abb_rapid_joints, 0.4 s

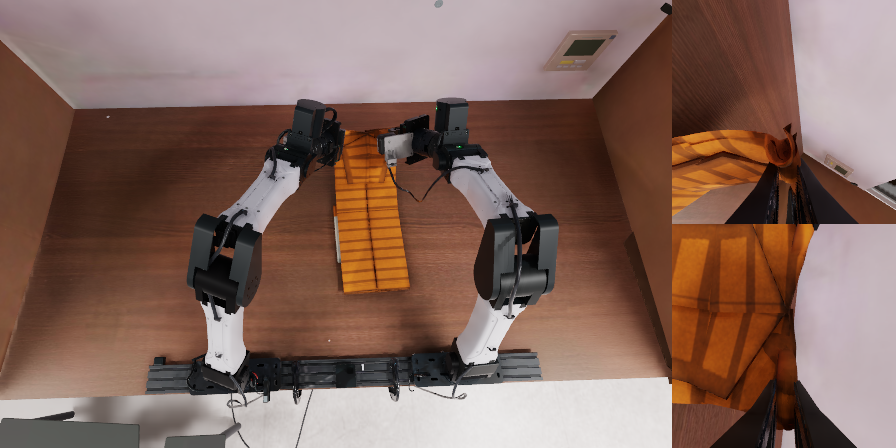R joints 3 116 86 -11 -28 -94, 542 -132 163, 64 52 -57, 61 10 79, 12. L joints -22 122 96 -11 13 -95, 543 -4 165, 64 -50 -58, 60 -14 79, 11. Camera 27 30 901, 36 -2 -93, -3 -100 1
T_ROB_R: MoveAbsJ [3.3,116.2,86.5,-10.6,-28.1,-94.4], vmax, fine, tool0;
T_ROB_R: g_MoveTo 11.7;
T_ROB_L: MoveAbsJ [-22.1,122.0,96.1,-10.7,13.2,-95.3], vmax, fine, tool0;
T_ROB_L: g_MoveTo 11.5;

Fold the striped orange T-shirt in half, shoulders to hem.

T_ROB_R: MoveAbsJ [3.6,113.8,85.2,-8.8,-27.0,-94.4], vmax, fine, tool0;
T_ROB_R: g_MoveTo 0.0;
T_ROB_L: MoveAbsJ [-22.5,119.3,94.1,-8.6,11.4,-94.8], vmax, fine, tool0;
T_ROB_L: g_MoveTo 0.0;
